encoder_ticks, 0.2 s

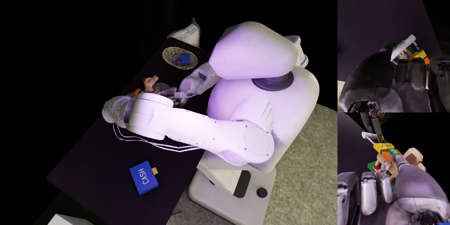R joints 56 -31 9 104 67 -49 32, 446 45 133, 75 66 -4, 18 -14 97, 31, tips -48 -74 200, -46 -113 199, -25 -77 96, -5 -81 91, 14 -87 80. L joints 121 -23 -73 76 -131 -47 8, 524 173 131, 47 -1 -89, 4 -100 4, 33, tips -44 74 197, -42 115 196, -22 72 103, -2 75 100, 16 82 87. Camera 62 534 1045, 27 -43 -86, -85 -53 0
2682,1699,2152,3235,2814,1487,2413,31,-48,-74,200,-46,-113,199,-25,-77,96,-5,-81,91,14,-87,80,3424,1783,1223,2918,563,1508,2136,33,-44,74,197,-42,115,196,-22,72,103,-2,75,100,16,82,87

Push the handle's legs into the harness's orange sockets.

2682,1699,2152,3235,2814,1487,2413,33,-48,-74,199,-46,-113,199,-26,-77,96,-5,-81,91,14,-87,80,3424,1783,1223,2918,563,1508,2136,35,-44,74,197,-42,115,196,-22,72,103,-2,75,100,16,82,87
